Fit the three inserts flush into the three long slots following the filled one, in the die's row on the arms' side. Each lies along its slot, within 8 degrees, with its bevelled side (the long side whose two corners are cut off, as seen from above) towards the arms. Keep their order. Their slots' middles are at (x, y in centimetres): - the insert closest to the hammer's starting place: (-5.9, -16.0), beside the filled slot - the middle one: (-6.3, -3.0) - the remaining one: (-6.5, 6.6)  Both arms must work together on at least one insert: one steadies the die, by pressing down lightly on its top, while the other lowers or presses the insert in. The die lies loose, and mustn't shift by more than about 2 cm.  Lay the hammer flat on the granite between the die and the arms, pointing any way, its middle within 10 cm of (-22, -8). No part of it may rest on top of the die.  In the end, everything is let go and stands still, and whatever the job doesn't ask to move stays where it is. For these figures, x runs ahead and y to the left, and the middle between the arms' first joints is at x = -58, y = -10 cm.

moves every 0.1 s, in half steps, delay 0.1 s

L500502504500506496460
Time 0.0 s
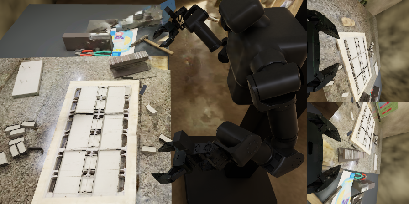C549 R499702537427559466460504592095e604691508 L500700345420558518524503597095e619688351

L500502506501512492460
L498504514502524479460
L498508521501534470470
L492506525498544462486
L494512530497548455494
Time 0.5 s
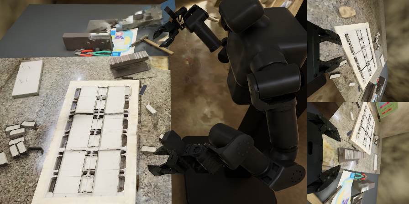C549 R499702537427559466460504592095e604691508 L501703351443573538548492587048e606680333

L491510527494542456500
L492512529493534458500
L492510525491524468500
L492506518491514479500
L495508522494508482500
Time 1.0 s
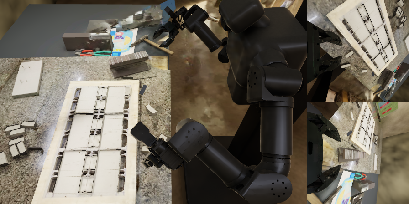C549 R499702537427559466460504592095e604691508 L501706359482587546566476571046e581659313

L492508518492502484500
L491506516489498485500e434410481
L489506517488494486500e436424493
L487506516488488493500e447446502
L486506514489486495500
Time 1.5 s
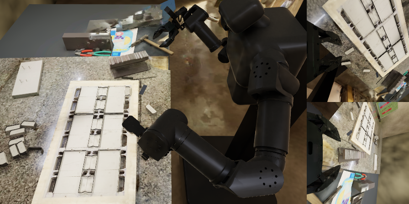C549 R499702537427559466460504592095e604691508 L500710366492592539561473575046e568645310

L490508513490486498500
L494510519492486499500
L497512518492482499500
L497516518491480501500e497482497
L496522520488472504500e504478491
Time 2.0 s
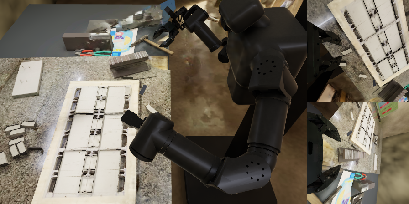C549 R499702537427559466460504592095e604691508 L498712371487594530548479586046e563644312

L499524517483468504500
L506530526483466504500
L506534528482462506500
L513538527484470502500
L513540527489478500500
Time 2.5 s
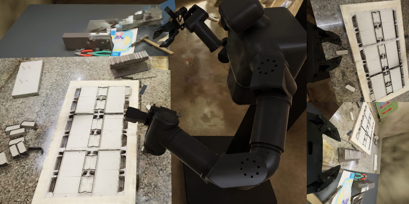C549 R499702537427559466460504592095e604691508 L496719375474596507517497599046e564644312

L508532518494486500500
L509528510496494498500
L505516504
L506506502
hold
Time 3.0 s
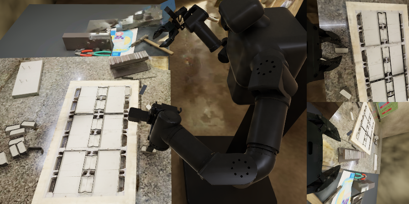C549 R499702537427559466460504592095e604691508 L497724377474597503510500599046e563649314

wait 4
L502512501
L503520499
L503530497
L503534497
L503528499
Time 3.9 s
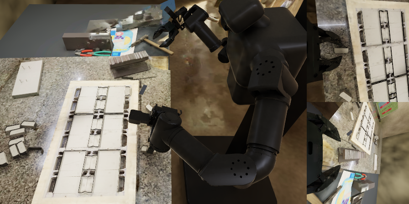C549 R499702537427559466460504592095e604691508 L497729377474596503510500599046e563650314

L502522501
L500512500500500500462
L500508500500500500462
L498504499500500500471
L500502500500500500487
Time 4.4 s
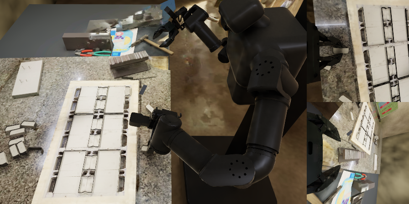C549 R499702537427559466460504592095e604691508 L497731377474597503510500599023e564651314

L500502500500500500487
L500502500500500500486
L500494500
L500486500
L498472499501502503490
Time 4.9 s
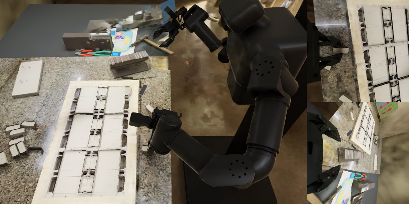C549 R499702537427559466460504592095e604691508 L498731377475597503510500599023e564650314

L492462499500504504490
L476448505502522512490
L462438513503540519490
L452448511506548522490
L452462512507550520490
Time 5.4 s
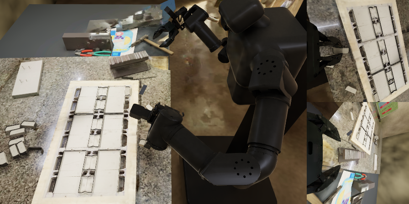C549 R499702537427559466460504592095e604691508 L493720380466593514536499593023e563646313

L458476508505544515490
L459480509506540511490
L466486510506538507490
L466488508502536505490
L469494511499536502490
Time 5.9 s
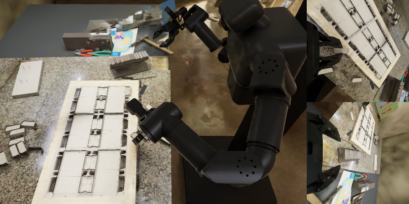C549 R499702537427559466460504592095e604691508 L484717383468589532569499572023e560643313

L471498512497538501490
L468500510496540498490
L465502511493542497490
L460506512488544497490
L461508510486546496490
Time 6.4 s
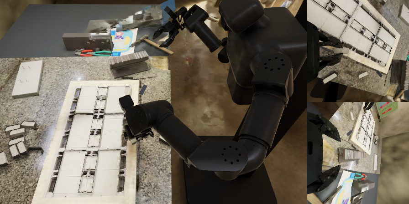C549 R499702537427559466460504592095e604691508 L477718386484591538592500540022e551639319

L463512506484542496490
L464514504482538497490
L470516505484532498490e460500544
L474518505487524499490e471506538
L485518505494512500490
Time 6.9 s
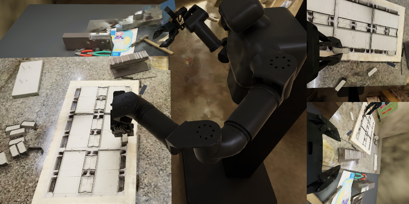C549 R499702537427559466460504592095e604691508 L469723388498596528600500507022e540637328

L494516500496506500490
L494506498
hold
hold
hold
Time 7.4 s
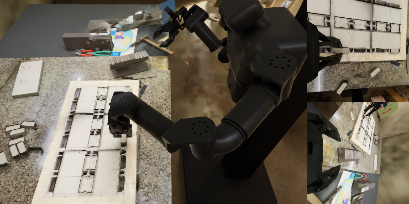C549 R499702537427559466460504592095e604691508 L469725388499597526600500504023e538638331

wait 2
L499500497
L500502496
L502506496
L502510496
L501514498
L501516498
L502516501
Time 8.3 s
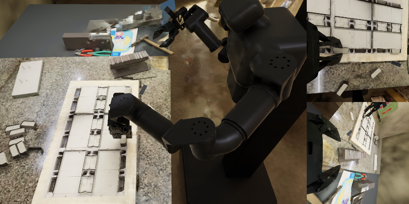C549 R499702537427559466460504592095e604691508 L468727388499597526600500505023e538638331

L503518499
L503514499
L503512499
L500506500
L502504501
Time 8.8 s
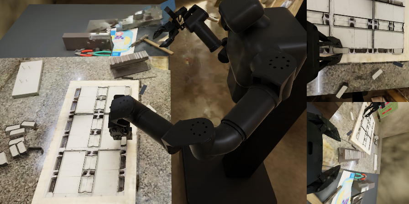C549 R499702537427559466460504592095e604691508 L469729388499597526600500505023e538639331

hold
hold
L502502501500500500516
L502502501500500500516
L502500501500500500513
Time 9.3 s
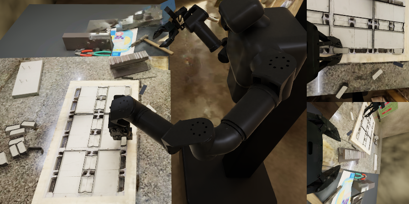C549 R499702537427559466460504592095e604691508 L469729388499597526600500505032e538639331

L500500500500500500505
L501494498
L501488498
L503476499500504500509
L506466500500510500509
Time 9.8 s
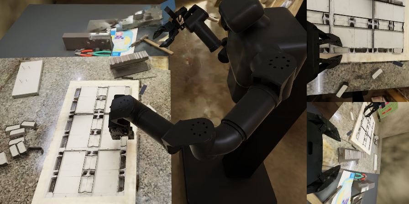C549 R499702537427559466460504592095e604691508 L470726388500597526600500502040e539638330

L519460501500530500507
L534458501500546500500
L544466499499558502500
L550472499501566503500
L554480501500568500500
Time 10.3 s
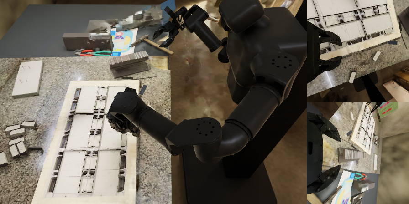C549 R499702537427559466460504592095e604691508 L479718389511596524591500459045e540634327

L550484499500566500500e506506496
L550488499500566500500e502512501
L551492502502566501500
L550496504500568500500
L553498502500568500500
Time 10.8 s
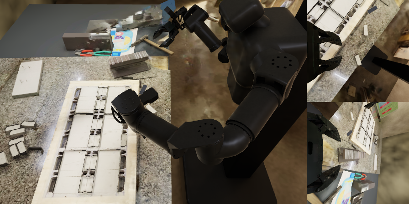C549 R499702537427559466460504592095e604691508 L494716389523597512548500412045e540634327

L551500502500570500500
L552502500500570500500
L552506504500572500500
L553508502500574500500
L550512504500568500500
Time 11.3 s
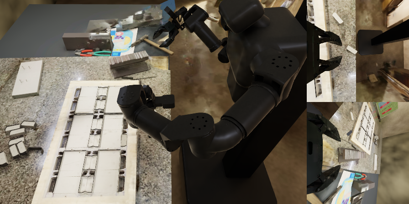C549 R499702537427559466460504592095e604691508 L508717389526597496482500402045e536635333

L548516505500562500500
L542524504500552500500
L535530504500540500500
L524526504501522498500e491502516
L513520505501510498500e493496512
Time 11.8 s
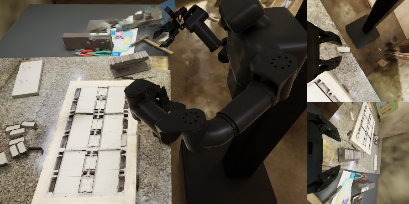C549 R499702537427559466460504592095e604691508 L517723390522597486444500417045e534638338

L501508498
hold
hold
hold
L500510500
L500518500
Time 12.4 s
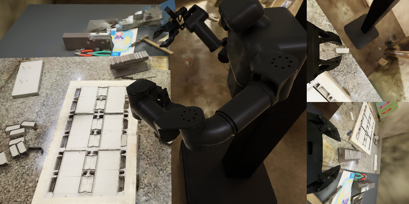C549 R499702537427559466460504592095e604691508 L517725389521597485443499418045e533638339

L504526502
L503532503
L503526503
L501518503
L499510502501500498464
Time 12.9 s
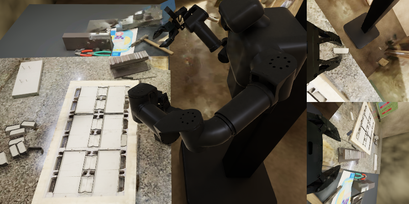C549 R499702537427559466460504592095e604691508 L517731389521597485443499418045e533642340

L501506503501500498464
L499502502500500500472
L499500502500500500487
L499500502500500500487
L500500500500500500487
hold
R496502488502498496460 L500492500
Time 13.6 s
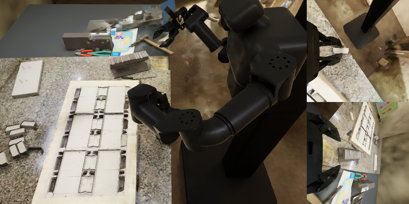C549 R499702537427559466460504592095e604691509 L517731389522596485443500418023e533642340

R491504475502494494460 L500484500
R480506444506486490460 L496474500500496500490
R471510423509480484460e495476569 L493468501499494502490
R461510400512474481460e475468587 L477458508499474502490
R466520399521472476460 L463450515500454500490
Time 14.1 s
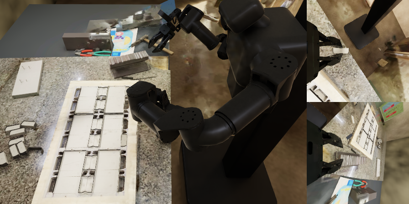C549 R493705522439569461451505587037e599688517 L517725391524596487450500413023e533638339

R458516392519470480463 L446458516499440502490
R457514394518470482477 L438468520499432502490
R458518398520472484491 L438478520499428502490
R456520402519472486500 L439482522499430502490
R456524402521474487500 L443488524502432501490
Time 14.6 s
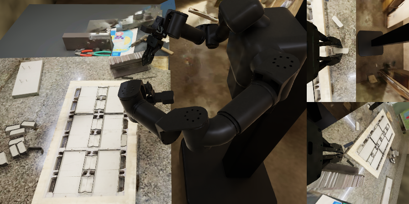C549 R484712495462584461431503573000e578680528 L502718396527596502510499401022e534634335

R455526404521474487500 L444492525502432501490
R458532407520476489500 L447496524500434500490
R459536416519478491500 L451498525500436500490
R469540433514482493500 L451500525502436501490
R476540453510488498500 L451502525502436501490e502522505
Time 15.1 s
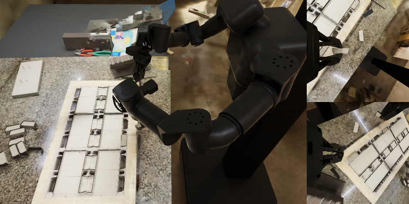C549 R475722474479593470419500558000e557675522 L488717403519597517567500426022e535635335

R487534475505496498500 L451506525500436500490e499526513
R496524488 L453508530503438499490
R497516497e509516482 L457510530503442499490
R501516498e513516484 L457510525500444500490
R506516496 L463512521501452498490
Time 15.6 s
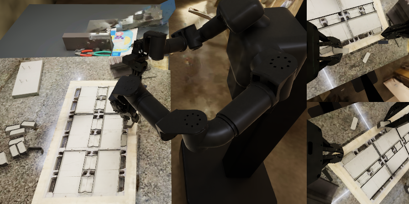C549 R474728471480594472417499556000e555676516 L474720409506597524597500474022e533639339

R503512499 L466512519503458499490
R500508500 L472516515502464501490
R501506498 L481516514501472498490
R502506501 L490514509501484498490
R502506501 L493512506502492501490e502520512
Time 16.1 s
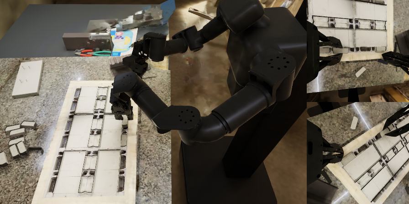C549 R473729471480594472417499556000e556677515 L468723412499597526600500502022e531643346

R503506499 L498508504e504516506
R503506499 L503504503
R503506499
R504506502
R504506502
R504506502
R504506500
R504506500
R504506502
R504506502
R504506500
R504506500
R504506502
R504506502 L502502496
R504506500 L502504494
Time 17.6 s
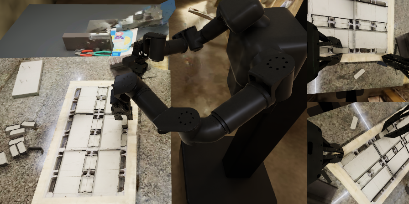C549 R473729471480594472417499556000e556677515 L468724412499596526600500504022e532645346

R504506500 L502508496
R504506502 L501510503
R504506502 L502514501
R504506500 L501516503
R504506500 L499516502
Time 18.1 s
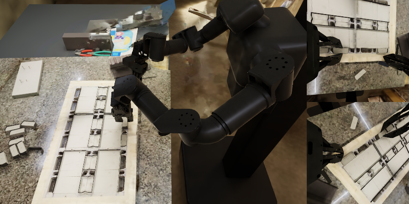C549 R473729471480594472417499556000e556677515 L468727411499596527600500504022e532646346

R504506502 L499514502
R504506502 L500512500
R504506500 L502510501
R504506500 L500508500
R504506502 L500504500
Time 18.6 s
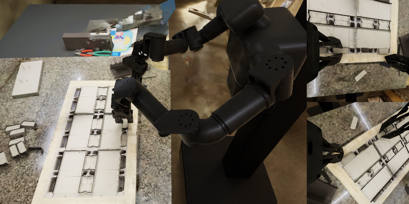C549 R473729471480594472417499556000e556677515 L468729412499596527600500504022e532647347

R504506502
R504506500
R504506500
R504506502
R504506502
R504506500
R504506500
R504506502
R504506502
R504506500
R504506500
R504506502 L500500500500500500514
R504506502 L500500500500500500511
R504506500 L500498500500500500508
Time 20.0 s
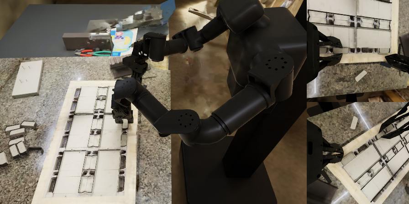C549 R473729471480594472417499556000e556677515 L468730411499596526600500504030e532647347

R504506500 L500496500
R504506502 L500490500
R504506502 L498484499
R504506500 L499486497500498500475
R504506500 L499492497500498500475
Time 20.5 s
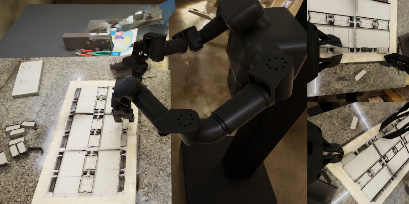C549 R473729471480594472417499556000e556677515 L468728412499597526600500504026e532647347

R504506502 L498500499501500498482
R504506502e506508490 L498504499500500500495
R504506500e506510490 L499508497
R503506497 L501510498
R505506498 L501510498
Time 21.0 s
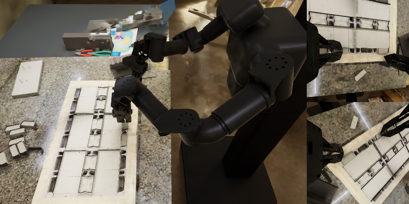C549 R473729471479594472418499557000e556678514 L468729412498596526600501504005e532647347

R505506498 L501508498
R505506498 L501506498
R505506498 L501504498
R505498498 L501496498
R505490498 L502488496
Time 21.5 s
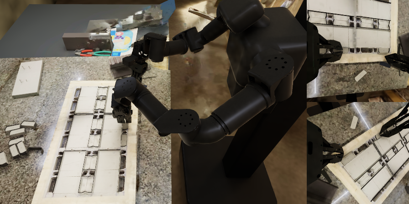C549 R474729471480594472418500557000e555677514 L468729412499596526600500504005e532646346

R503478497503496499540 L501476492
R499466497504494500540 L498466488
R503458488515484495539 L506450459
R510454480524472490521 L516438431
R511454472532462490509 L519440395
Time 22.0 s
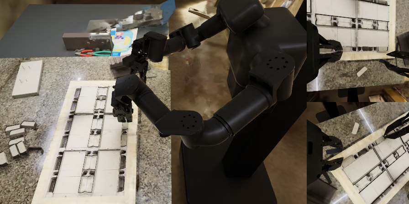C549 R478724467491597478411502546043e547670515 L470720404499597526600500504005e536643338

R510460472539458490500 L526446381
R513466462539452495500e414398477 L530456370
R514466460538450498500 L531462368e576486417
R517470453536442502500 L530472376e574490431
R526478442533434503500 L531482387
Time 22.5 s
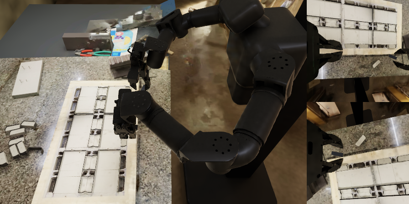C549 R485718457501599510400501505045e531652510 L478710372499597526600501503005e550636318

R536488435519430506500 L527486409
R539496432509428504500 L518488425
R538510440500436500500e494484500 L513494453
R534516443494442500500e494482508 L507496466
R522518462494456500500 L504498484
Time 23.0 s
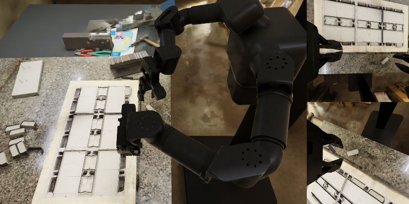C549 R495720440491599514415500447045e526646505 L483707356499597526600501503005e561633310

R520526473494470498500 L501500492
R512528486497484497500
R507524494499492497500e498496499
R500512500e496490500
R496498500
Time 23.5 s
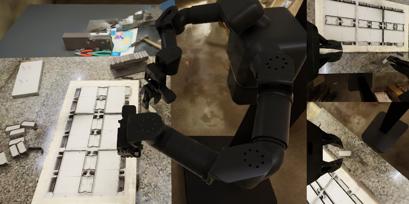C549 R498726437491599511424500435045e527646506 L483707355499597526600500504005e562633309

R496494498
R497496497
R497496497
R498496499
R498496499
R498496499
R496496498
R496498498
R498498499
hold
R498496499
R499506497
R497514497
R499526497
R501530498
